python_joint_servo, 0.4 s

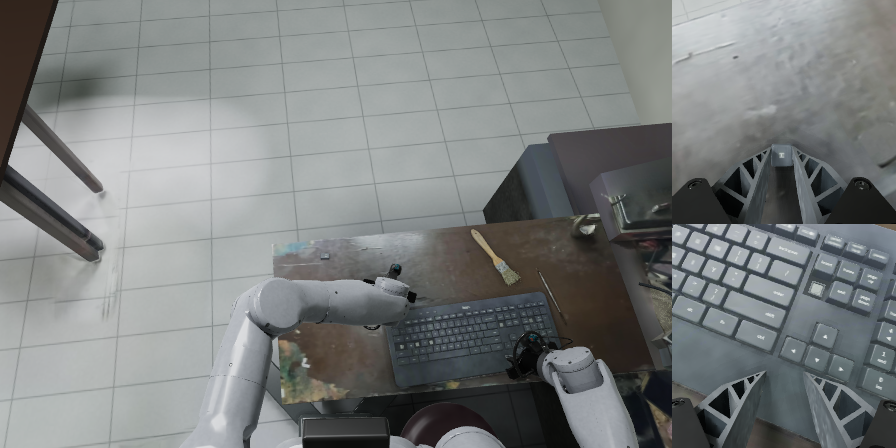R joints 26 27 -57 -99 34 29 34, 238 -459 28, 31 16 -94, 46 -89 0, 29. L joints 11 -100 36 -68 -146 5 46, 426 -150 14, 40 -13 -91, -30 -95 0, 16. Camera 76 21 1251, 40 -2 -91, -2 -100 1
right.servo_j([0.458, 0.469, -1.001, -1.721, 0.598, 0.507, 0.593])
right.gripper.move(0.029)
left.servo_j([0.197, -1.743, 0.634, -1.181, -2.554, 0.093, 0.806])
left.gripper.move(0.016)

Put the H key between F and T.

right.servo_j([0.458, 0.468, -1.006, -1.720, 0.598, 0.508, 0.591])
right.gripper.move(0.030)
left.servo_j([0.139, -1.718, 0.605, -1.252, -2.581, 0.095, 0.840])
left.gripper.move(0.011)
